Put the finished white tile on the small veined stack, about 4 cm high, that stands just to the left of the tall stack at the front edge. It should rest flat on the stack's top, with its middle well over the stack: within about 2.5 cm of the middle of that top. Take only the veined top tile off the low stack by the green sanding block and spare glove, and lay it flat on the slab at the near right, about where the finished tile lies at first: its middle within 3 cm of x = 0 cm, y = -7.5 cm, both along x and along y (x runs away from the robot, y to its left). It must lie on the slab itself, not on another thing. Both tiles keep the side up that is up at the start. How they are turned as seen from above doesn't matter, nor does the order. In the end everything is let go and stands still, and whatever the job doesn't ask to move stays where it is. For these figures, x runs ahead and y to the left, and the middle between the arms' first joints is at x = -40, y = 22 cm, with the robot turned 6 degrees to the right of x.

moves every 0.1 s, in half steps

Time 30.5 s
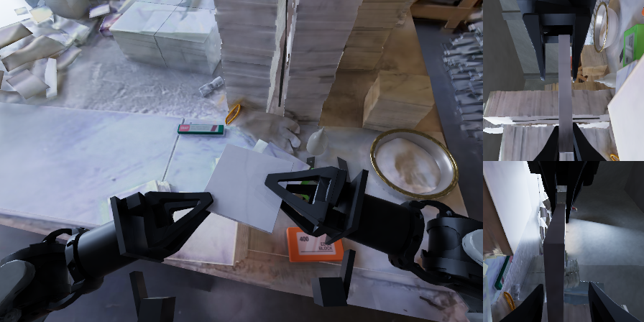C560 R504566282408501539499400500038e610550168 L487568278591501542499600500011e384551161

R500504498
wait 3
R521502491 L476502498
R541502483 L452504497
R553508482500500496500 L431508495
R557516486498502494500 L420506497
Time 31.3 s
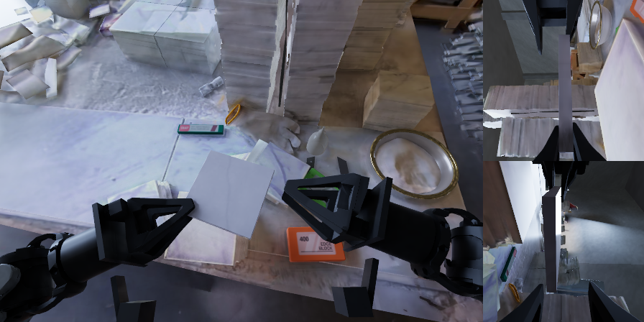C560 R511567280408502540498400500038e615547165 L478570277591502542498600499011e379547159

R553514488498502494500 L424498497
R544520495493504488500 L427498495e442452502
R536528504491506483500 L425498495e440446504
R535528510491510481500 L420502495
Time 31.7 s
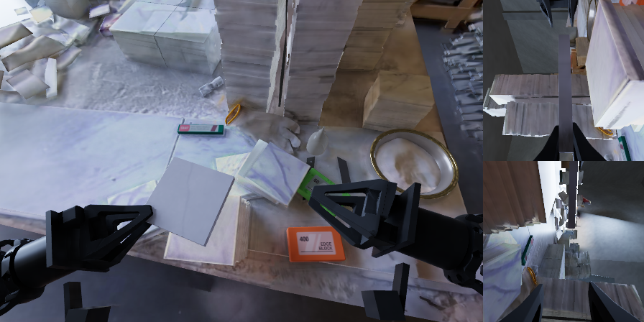C560 R519571279410510542491401504038e620543163 L466571275591501542499600499011e370540159

R523514509495506488500 L446498502
R517518507493506488500 L454496497
R519528513491508483500 L444494496e458456507
R523532514491510481500 L427496495e451444509
